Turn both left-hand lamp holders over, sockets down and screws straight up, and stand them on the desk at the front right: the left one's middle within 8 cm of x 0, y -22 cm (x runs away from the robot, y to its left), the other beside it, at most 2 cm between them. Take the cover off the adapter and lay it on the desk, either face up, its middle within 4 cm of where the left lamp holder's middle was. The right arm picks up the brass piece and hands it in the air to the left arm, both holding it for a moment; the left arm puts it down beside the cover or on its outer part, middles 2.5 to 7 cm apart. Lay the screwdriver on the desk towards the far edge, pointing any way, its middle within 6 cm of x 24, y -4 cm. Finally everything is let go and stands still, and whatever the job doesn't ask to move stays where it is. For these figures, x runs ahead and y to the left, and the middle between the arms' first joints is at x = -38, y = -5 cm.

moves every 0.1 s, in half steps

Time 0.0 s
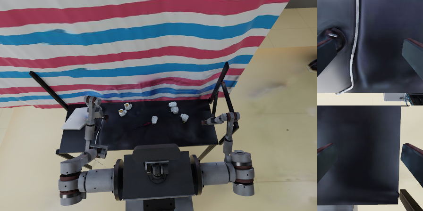C561 R592810377499596528600500505078e611798301 L388810381500600495600500504078e386787320

L527502517506506499500e512502501
L598498558521520498500e543504509
L679488594537534497500e575504512
L730466598546542494500e589502512
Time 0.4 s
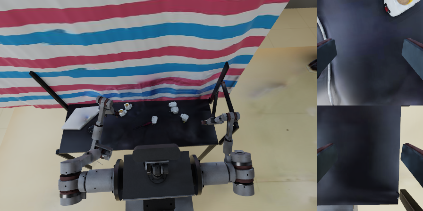C561 R592810377499596528600500504078e611798301 L414808395502599516599500487078e395788322

L727450574544540490500e585498509
L658458540530528492500e557498506
L563482511510512497500e522498504
L513496502
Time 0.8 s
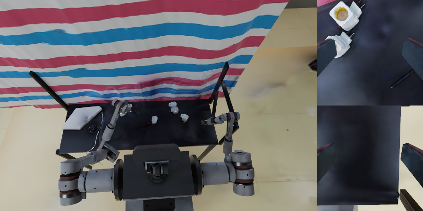C561 R592810377499596528600500504078e611798301 L441802403510594532596500471078e406788323

L503496500
L503496500
L503498502
L502498501
hold
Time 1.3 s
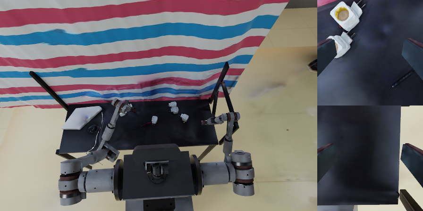C561 R592810377499596528600500504078e611798301 L441802403510594532596500471078e405788323

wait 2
L499502502502504501500e493500500
L495510507500516503500e471496506
L488522513498532506500e445490515
L477528518497544510500e423482521
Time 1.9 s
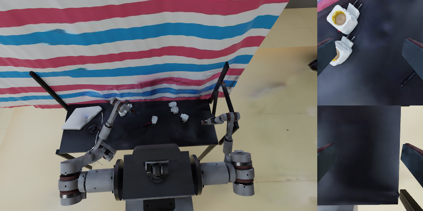C561 R592810377499596528600500504078e611798301 L440805405513595529589502454078e398786325

L466532517496550512500e408474522
L454532516496552509500e396466521
L447530512494550505500e391458518
L440526509493546503500e395454516
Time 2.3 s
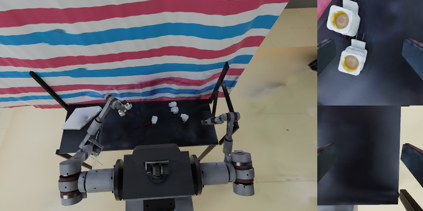C561 R592810377499596528600500504078e611798301 L432811408519596519563503423078e377778329

L438518505494538501500e405452508
L442510502496530499500e418456505
L454504502497522498500e439464503
L472500502498512499500e464478502
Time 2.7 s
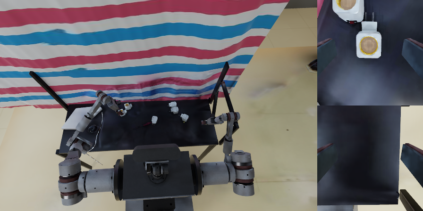C561 R592810377499596528600500504078e611798301 L422813408523597512546500411078e362771330

L487500501e486492500
L497500500
L500502500
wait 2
L501512498500500500487
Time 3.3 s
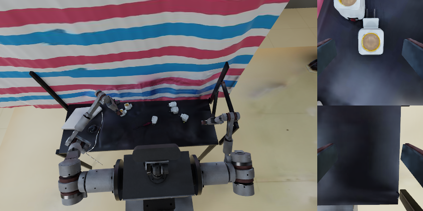C561 R592810377499596528600500504078e611798301 L421814408523597511545500411077e361770330

L502524497500500500487
L502522497500500500491
L503518500500500500489
L503516500500500500490
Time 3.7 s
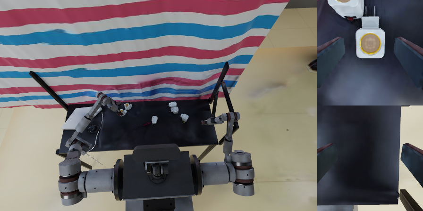C561 R592810377499596528600500504078e611798301 L421818408523597512545500411059e361771329

L503516500500500500493
L504516501
L502510501500500500460
L502502501500500500460
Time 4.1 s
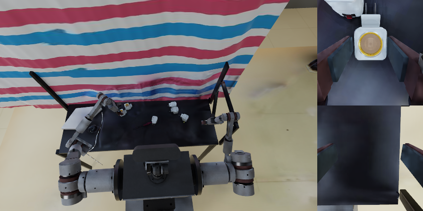C561 R592810377499596528600500504078e611798301 L421820408523597512545500411040e361772328

L500500500500500500460
L500500500500500500464
L500502500500500500464
L500500500500500500464
L500464500
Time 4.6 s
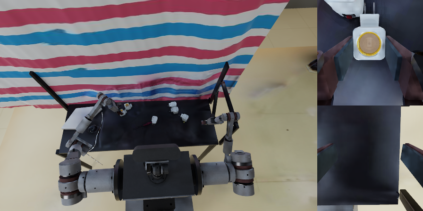C561 R592810377499596528600500504078e611798301 L421819408523597511545500410037e361771329

L500428500
L500416503
L500416503
L502452504
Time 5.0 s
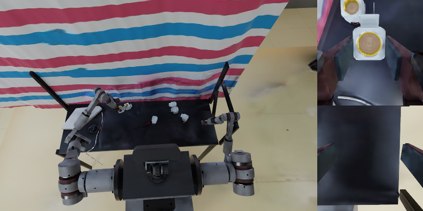C561 R592810377499596528600500504078e611798301 L421805408523597511544500410037e361766334

L502488504
hold
hold
L523504492496498492490e510510497
L587514469489494470490e534542480
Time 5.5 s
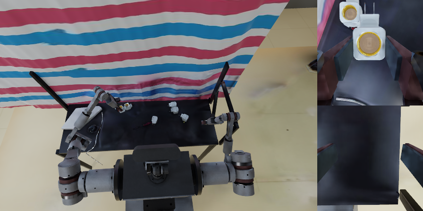C561 R592810377499596528600500504078e611798301 L424803408525596511545498411037e362766334

L660518438479486443490e564580455
L711502412465476421490e597606427
L723468402453468407490e621616397
L702434404442460399490e635612370
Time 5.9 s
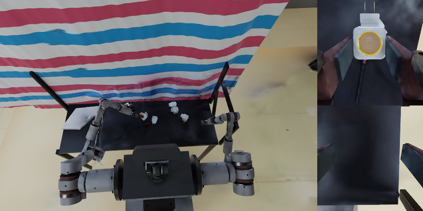C561 R592810377499596528600500504078e611798301 L471799389579562498544442431037e384789316

L656404427433454398490e644594350
L593394456429454400490e646568344
L530406485430454408490e637540347
L488434503439460424490e617516367
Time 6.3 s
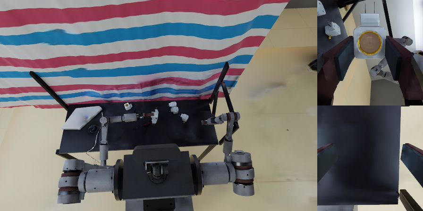C561 R592810377499596528600500504078e611798301 L488780381599503513506403477037e411802287

L469460509454468445490e588500401
L472482505472482467490e553496440
L490496500491494489490e519498477
hold
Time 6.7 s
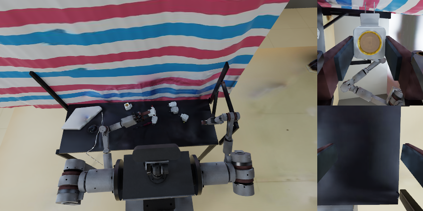C561 R592810377499596528600500504078e611798301 L483774383593481530480402499037e423802273

hold
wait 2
R482502504501498506500e494502498
R431510514504494518500e476508493
R366512522506488536500e453514483
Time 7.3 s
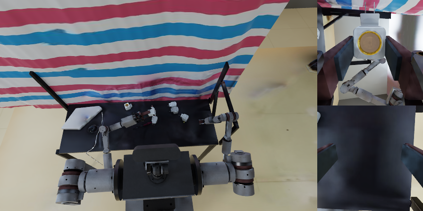C561 R581810380488594531599510508078e607799300 L483774383593481530480402499037e423802273

R307504522508486555500e433518477
R267482515506488571500e420518467
R246450505502490583500e410516465
R254416493496496588500e406512460
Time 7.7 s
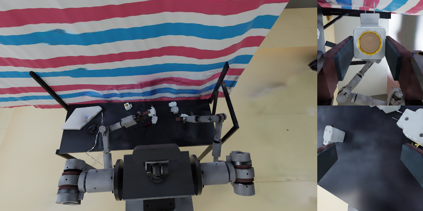C561 R537805383444576533583554517078e593802294 L483774383593481530480402499037e423802273

R278388486488502589500e406506460
R322376488482504583500e415500461
R367382493482506573500e427498465
R414406497485506556500e445496470
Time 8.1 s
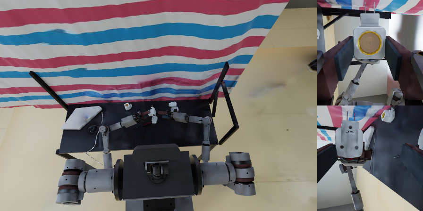C561 R495776382408527530530595506078e574803286 L483774383593481530480402499037e423802273

R455444497489502532500e467496484
R486480500495500511500e488498496
hold
hold
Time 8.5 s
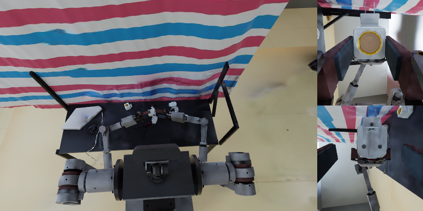C561 R491771381406519529521598502078e570802284 L483774383593481530480402499037e423802273

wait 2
R490502507e493498503
R468506517e483496507
R464506519e480496508
R481500509e489498502
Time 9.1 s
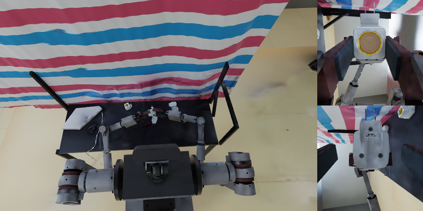C561 R486773384406519529520598501078e568802286 L483774383593481530480402499037e423802273

R496498502
hold
hold
hold
R500500500502502501460
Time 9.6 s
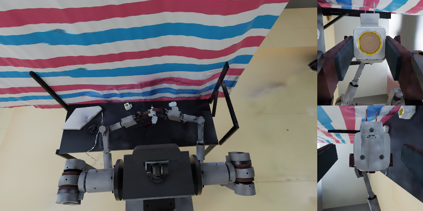C561 R486772385406519529520598501073e568802286 L483774383593481530480402499037e423802273

R500500500502502501460
R501500498500500500460
R500500500500500500460
R500500500500500500460
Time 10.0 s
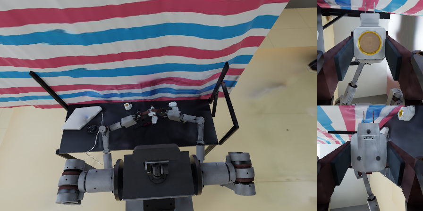C561 R486773385406519530520598501042e567802286 L483774383593480531480402499037e423802273

R500500500500500500460
R500500500500500500460
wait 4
L498500499500500500540
L498500499500500500540
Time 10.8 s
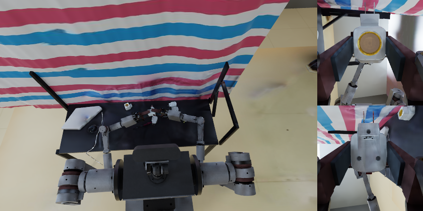C561 R486773385406519530520598501042e567802286 L483774383593480531480402499050e422802273

L490502497500500500537e445512490
L482504494500500500518e425514488
L483510490
L485506494
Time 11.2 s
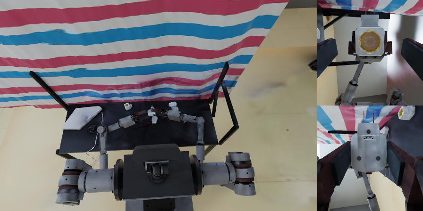C561 R486773385406519530520598501042e567802286 L480774382593480531480402499077e413804272

L486504495e454504492
L486504495e447504492
L487506493
L489504495
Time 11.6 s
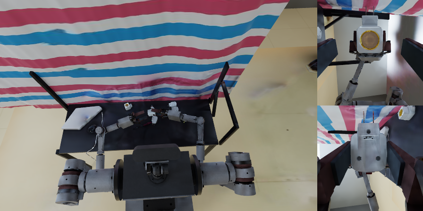C561 R486773385406519530520598501042e567802286 L477775381593480531480402499077e407804270

L494502498
L486484495e471500496
L477468491e461500496
L486482492
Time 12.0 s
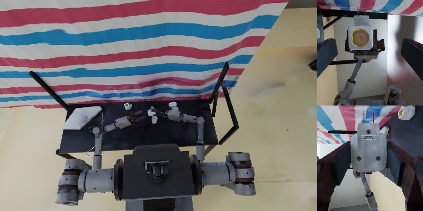C561 R486773385406519530520598501042e567802286 L474771380593480531480402498077e402804270

L497496498
hold
hold
R498512482508492486490e512502511
R505546445521476456490e539504535
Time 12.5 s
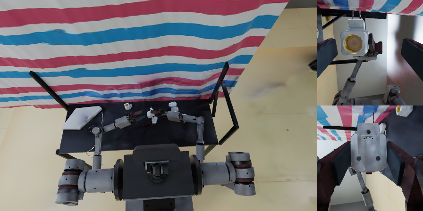C561 R485776380407527525529595507042e569802287 L474771380593480531480402498077e401804270

R526572430528470437490e558502554
R535560451523478447490e547500544
R519522484511490478490e521500522
R504502501
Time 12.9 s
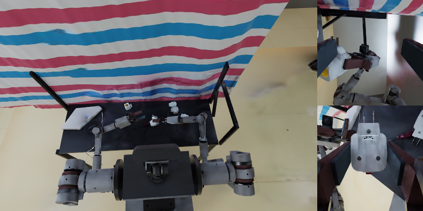C561 R490785372415550518553582524042e577802294 L474771380593480531480402498077e401804270

hold
hold
hold
R502512494503498492490e503500502
R509544484510490473490e513498517
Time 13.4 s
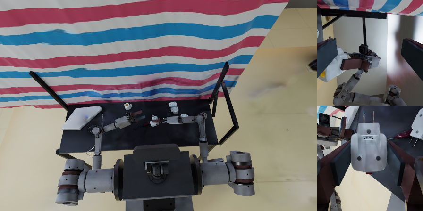C561 R490788371418554517557578526042e578802296 L474771380593480531480402498077e401804270

R524578477518482451490e526496533
R548598481524478436490e536494543
R577602489528478427490e542492548
R599588499528480427490e544490549
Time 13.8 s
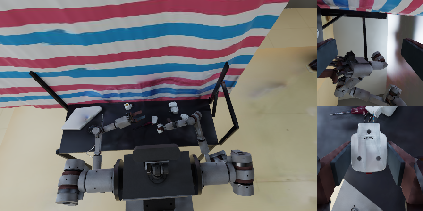C561 R504809367451585519580535548042e585801305 L474771380593480531480402498077e401804270

R605566509523484433490e540488544
R591540514520490448490e533488536
R555520510512496469490e521492522
R519506504504498488490e507496510
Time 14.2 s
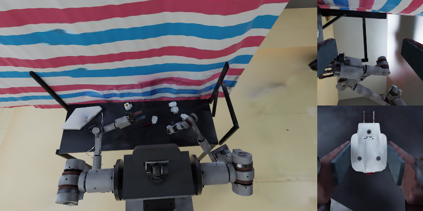C561 R520817369479594527583502556042e591799311 L474771380593480531480402498077e401804270

hold
hold
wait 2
R500512500
R500522500
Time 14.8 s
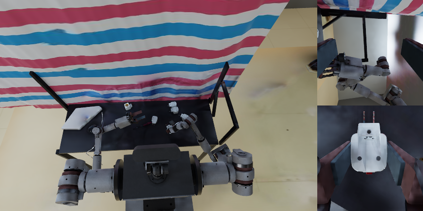C561 R519818369479594528583501556042e591799311 L474771380593480531480402498077e401804270

R501518498
R501508498500500500514
R500502500500500500505
hold
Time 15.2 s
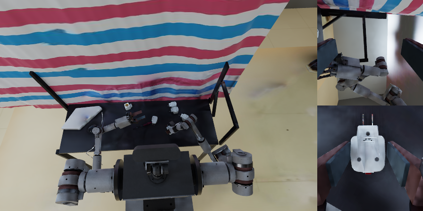C561 R519819369479594528583501556047e592799310 L474771380593480531480402498077e401804270

hold
hold
hold
R500466500
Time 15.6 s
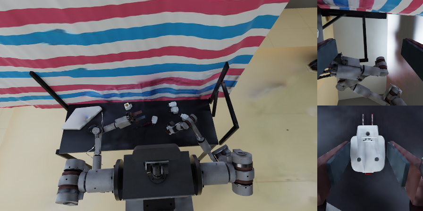C561 R520819369480594527583501556047e591799311 L474771380593480531480402498077e401804270

R500432500
R497440505502502501532
R498460503502500501532
R499480502502500501522
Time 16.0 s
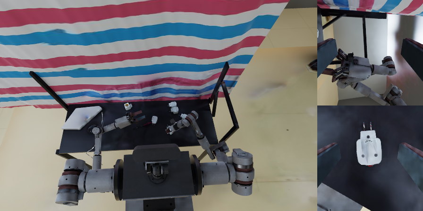C561 R521809369481594528583500556075e588796317 L474771380593480531480402498077e401804270

R499494502502500501506
hold
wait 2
L507504497499502502500e498500506
L529512491497512510500e495500524
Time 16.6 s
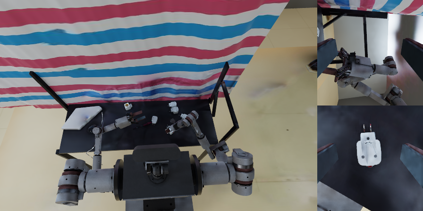C561 R520809369480594528582500557077e587796317 L474771380593481530480402499077e401804270

L550524482496522522500e490496552
L560538479496528534500e485494573
L559554476492532546500e482488590
L547568482492530556500e480480604
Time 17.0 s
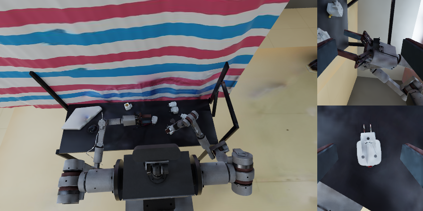C561 R520809369480594528582500557077e587796317 L487783374599513508512401507077e398802287

L525578493495526565500e478472610
L494582508495516573500e476464613
L465574529496506574500e476456609
L440560546500496572500e478450602
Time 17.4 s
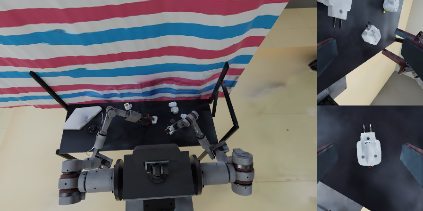C561 R520809369480594528582500557077e587796317 L483801377578563498563423510077e393794309

L424540561505488568500e480448594
L417520564510484561500e485448583
L422502560509482549500e488454565
L439494547509484536500e491464547
